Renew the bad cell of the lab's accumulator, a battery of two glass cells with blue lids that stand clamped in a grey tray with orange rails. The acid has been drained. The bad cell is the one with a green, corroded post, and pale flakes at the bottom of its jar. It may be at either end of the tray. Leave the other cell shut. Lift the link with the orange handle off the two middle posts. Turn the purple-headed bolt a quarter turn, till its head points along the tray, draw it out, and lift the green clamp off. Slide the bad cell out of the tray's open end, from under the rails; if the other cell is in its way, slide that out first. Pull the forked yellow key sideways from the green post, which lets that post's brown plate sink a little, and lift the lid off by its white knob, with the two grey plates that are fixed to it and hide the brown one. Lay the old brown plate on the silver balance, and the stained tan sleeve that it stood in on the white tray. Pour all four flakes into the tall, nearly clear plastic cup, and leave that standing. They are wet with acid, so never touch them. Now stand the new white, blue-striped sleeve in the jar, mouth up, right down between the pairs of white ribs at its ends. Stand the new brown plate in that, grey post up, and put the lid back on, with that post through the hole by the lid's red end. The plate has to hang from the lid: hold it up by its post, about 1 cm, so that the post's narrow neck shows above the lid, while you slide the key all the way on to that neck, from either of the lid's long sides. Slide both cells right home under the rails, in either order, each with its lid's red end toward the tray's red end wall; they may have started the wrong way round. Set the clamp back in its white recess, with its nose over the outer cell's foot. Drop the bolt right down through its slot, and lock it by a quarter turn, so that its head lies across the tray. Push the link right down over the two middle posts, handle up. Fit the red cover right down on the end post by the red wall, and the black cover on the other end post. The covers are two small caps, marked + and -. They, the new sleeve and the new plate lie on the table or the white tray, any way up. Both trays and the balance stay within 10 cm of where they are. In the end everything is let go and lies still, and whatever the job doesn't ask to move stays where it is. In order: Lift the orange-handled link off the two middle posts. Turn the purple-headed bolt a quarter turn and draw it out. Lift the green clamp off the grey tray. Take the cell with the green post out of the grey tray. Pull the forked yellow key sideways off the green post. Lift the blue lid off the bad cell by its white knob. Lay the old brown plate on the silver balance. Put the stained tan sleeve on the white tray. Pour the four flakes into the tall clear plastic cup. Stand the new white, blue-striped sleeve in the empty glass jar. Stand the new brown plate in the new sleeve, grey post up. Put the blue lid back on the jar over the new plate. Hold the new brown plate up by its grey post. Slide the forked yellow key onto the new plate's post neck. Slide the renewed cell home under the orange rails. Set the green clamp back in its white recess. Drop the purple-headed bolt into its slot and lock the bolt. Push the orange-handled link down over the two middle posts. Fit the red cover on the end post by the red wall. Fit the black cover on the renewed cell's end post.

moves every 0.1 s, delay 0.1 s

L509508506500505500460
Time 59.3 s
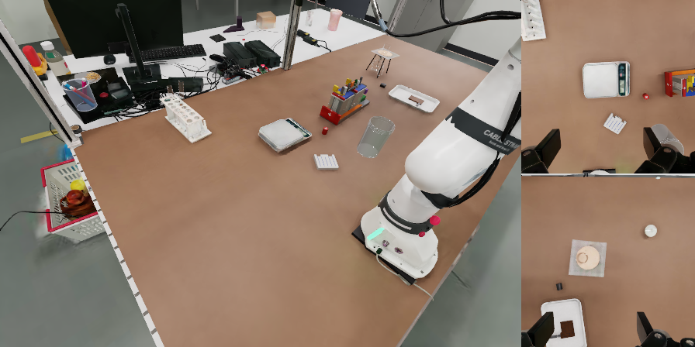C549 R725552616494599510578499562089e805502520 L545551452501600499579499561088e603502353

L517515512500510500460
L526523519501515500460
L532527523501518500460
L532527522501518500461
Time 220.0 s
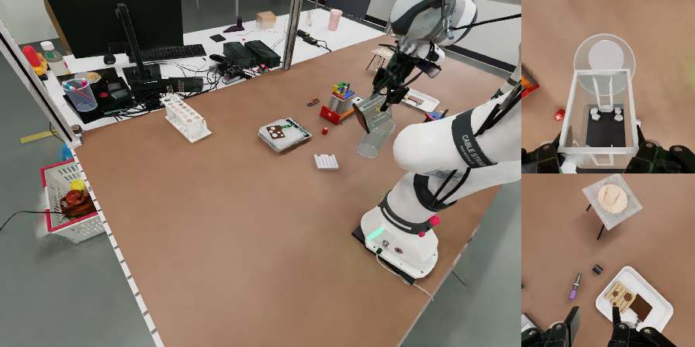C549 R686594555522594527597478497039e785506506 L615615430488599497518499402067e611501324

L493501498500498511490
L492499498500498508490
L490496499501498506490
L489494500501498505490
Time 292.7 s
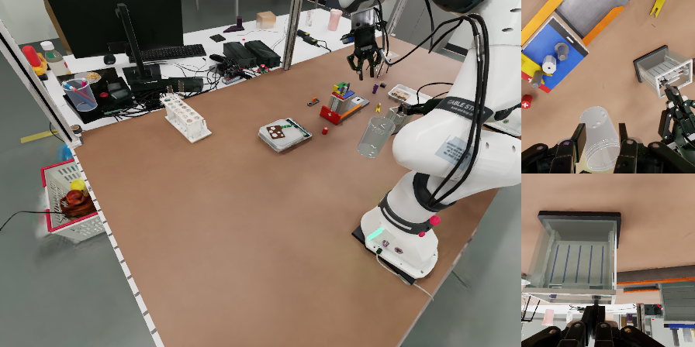C549 R669640472468555577408502461010e766527472 L623614480531588465595470509039e618522393

R494504499502499504490
R494504499502499504490
R494504499502499504490
R494504499502499504490
R494504499502499504490
R494504499502499504490
R495504499502499504490
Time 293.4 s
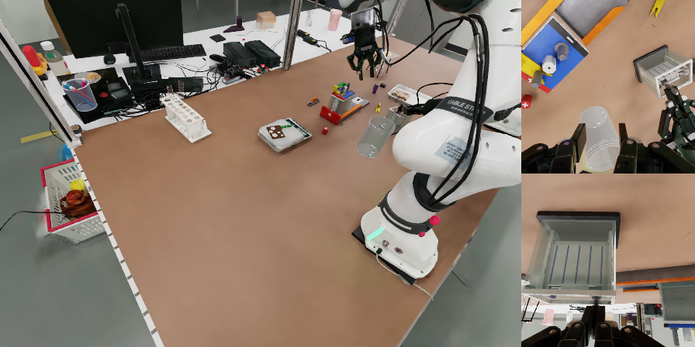C549 R669640472468555577408501461010e765527472 L623614480531588465595470509039e618522393

R496503498501500503490
R498503498
R498503499
R498503499
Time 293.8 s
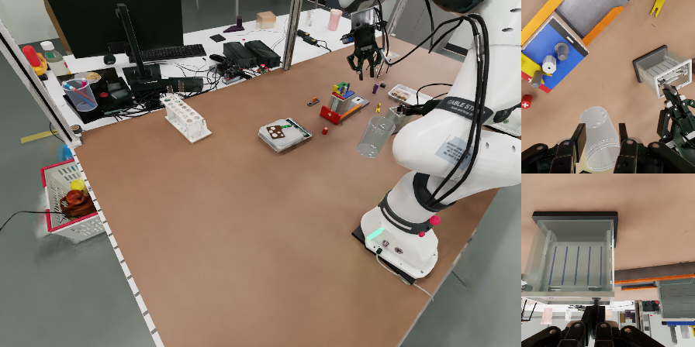C549 R668640472466553577408499460010e765527472 L623614480531588465595470509039e618522393

R498503499
R498503499
R498503499
R498503499
R499503499
R500503499
R500503499
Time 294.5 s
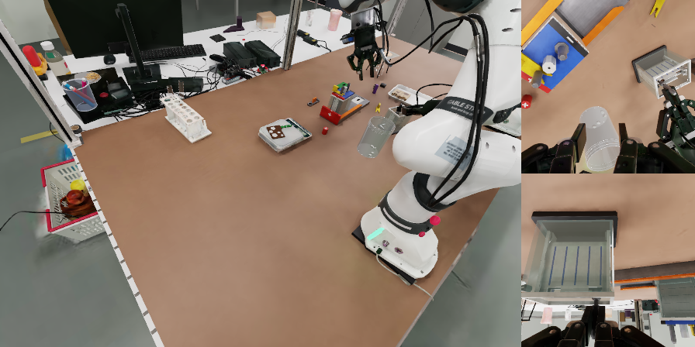C549 R668640472466553578408499460010e765528471 L623614480531588465595470509039e618522393

R500503499
R500503499500500500520
R500503499500500500520
R501503499500500500519
R501501499500500500511
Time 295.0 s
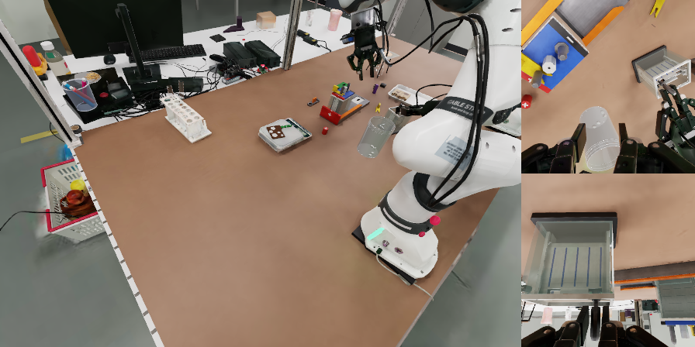C549 R667641472466553578408499461028e765528471 L623614480531588465595470509039e618522393

hold
R501497499
R501496499
R501496500
R501497500
R501497500
R502497500
R502497500
R504489497
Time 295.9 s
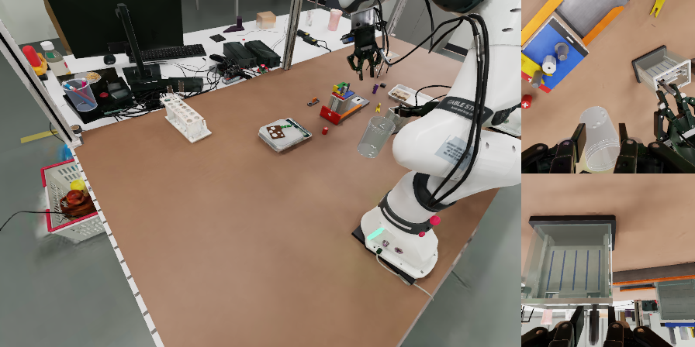C549 R667642471466553578408498461030e765528471 L623614480531588465595470509039e618522393

R505481493
R509469487
R513459484
R516457488498501498500
R519460494494501497500
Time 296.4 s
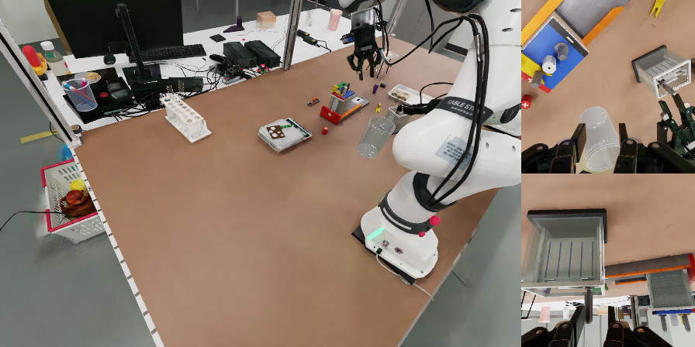C549 R667634467463552577409495459030e767525471 L623614480531588465595470509039e618522393

R519470509488502497500
R520479523483502498500
R520489534477502498500
R520495541474502498500
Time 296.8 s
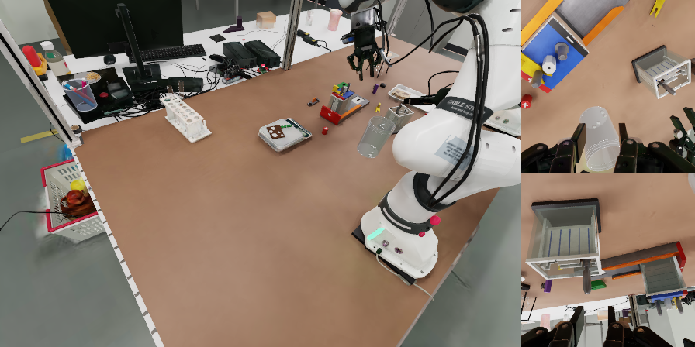C549 R667626468462561570409488461030e773518477 L623614480531588465595470509039e618522393

R522496544472503499500 L500500500495485506490
R524496543472503499500 L500500500489470512490
R525496540472503499500 L500500500485458516493
R525496538472503499500 L501500500483452519500
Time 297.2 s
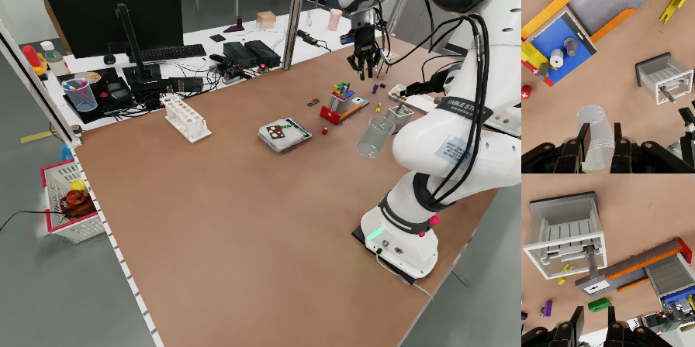C549 R667626479463575555408478468030e779511488 L623614481531588465594478525029e618522393

R524495536472503499500 L503500500482450520500
R522495536472503499500 L504500500481449520500
R521495535472503499500 L505500500481449520500
R520494535472502499500 L504500501481449520500
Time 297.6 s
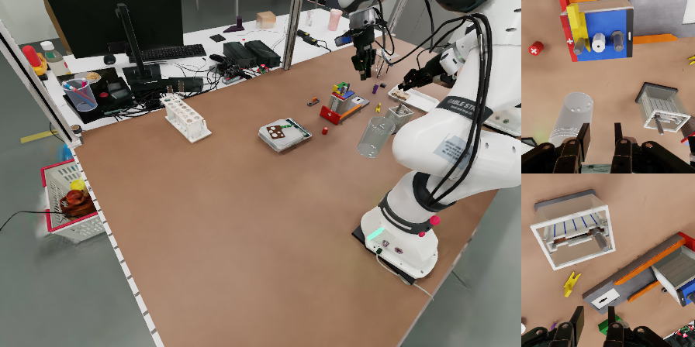C549 R670626490464587533407469480030e787506497 L623614481530588464572503569030e619522393

R519494534473502499500 L517500500487463515500
R517494534473502499500 L531500498492478509500
R516494530476502500500 L544500496496488504500
R514494526479501500500 L550501494499492502500
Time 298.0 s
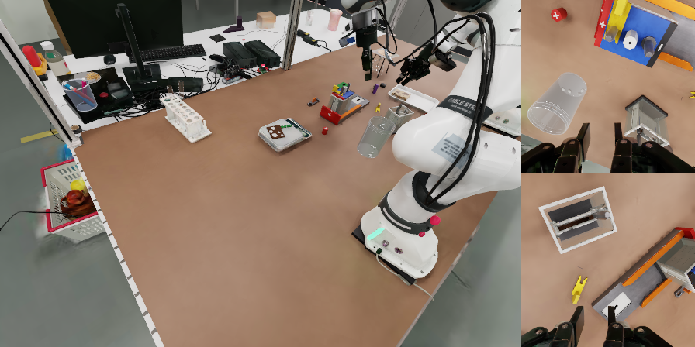C549 R672625502467594506406467496030e793503503 L629614481530588463543522587030e623522393

R513495523481501500500 L551502493500494501500
R512495521483501500500 L550504493503492500500
R512495520483501500500 L550505492504490500500
R513496520483500499500 L550505490505488499500
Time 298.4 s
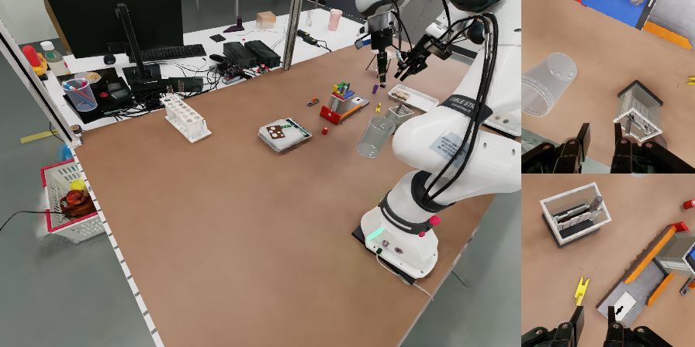C549 R673625510466593490406466506030e794503505 L644615480530588464540523589030e627521391

R511495513487499499500 L537503489504489499500e500479475
R508493512487499499500 L537504489505488498500e497478473
R506492511485499498500 L538505489506486497500
R506492513483499498500 L543507488506484497500
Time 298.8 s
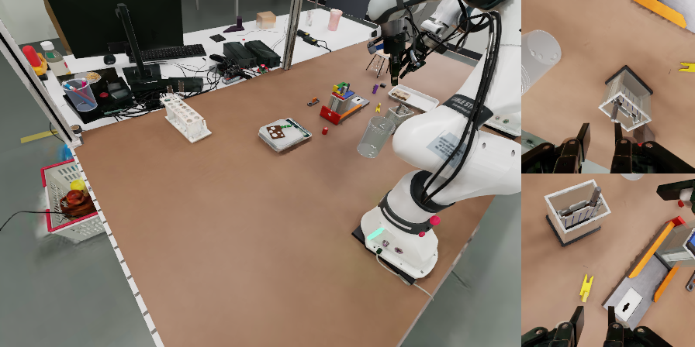C549 R676625515467592479406469513030e794503506 L656617480534589470533519593030e629518386

R504492512486499499500 L534505487505486497500
R502493513485499499500 L537506486505485497500
R501495512484500499500 L539507487505484497500
R500497514482500498500 L543508487506483496500
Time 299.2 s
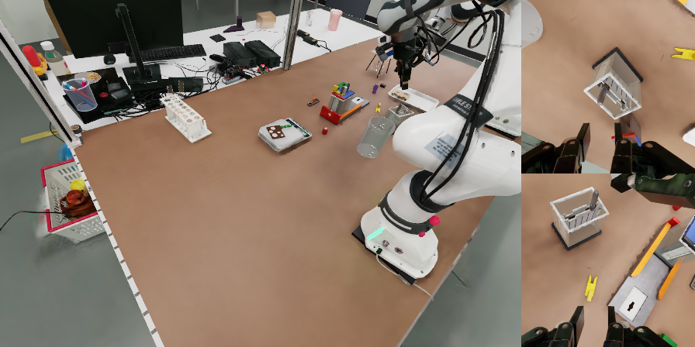C549 R678623520469589467405474519030e794503509 L668620478539589478522514596030e630515382

R498498512486499499500 L534506487504486497500
R497498513486499499500 L534507487504486497500
R497497513484499499500 L536507488505485496500
R497496514482500499500 L541508489505483496500
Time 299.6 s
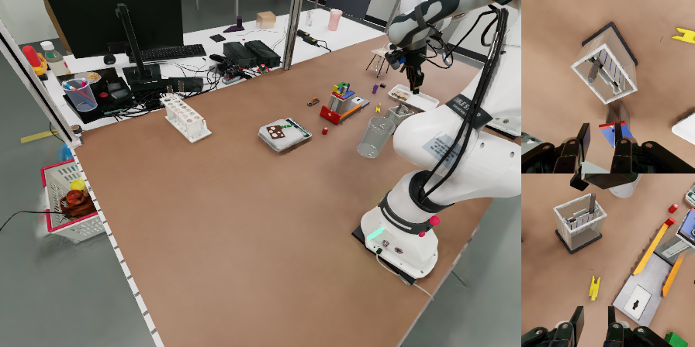C549 R679623525470586458405479523030e791504511 L679622477544589485514510599030e632513378

R496496513485500500500 L532506488504486497500
R495496513485499500500 L532507487504486496500
R495495512484499500500 L533507489504485496500
R495494513483499500500 L537508489504483495500
